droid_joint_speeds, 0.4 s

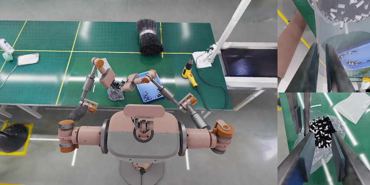R joints 150 -102 -137 -64 49 67 -17, 498 176 210, 28 67 -68, 93 -36 3, 20. L joints -127 -86 112 -87 -52 119 -112, 481 236 172, -26 -40 -88, 93 -36 -10, 8. Camera -189 6 1354, 47 3 -88, 3 -100 -1

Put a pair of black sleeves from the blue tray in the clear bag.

[0.35, 0.14, -0.09, 0.16, 0.48, 0.61, -0.83, 0.29, 0.00, 0.00, 0.00, 0.00, 0.00, 0.00, 0.00, 0.96]
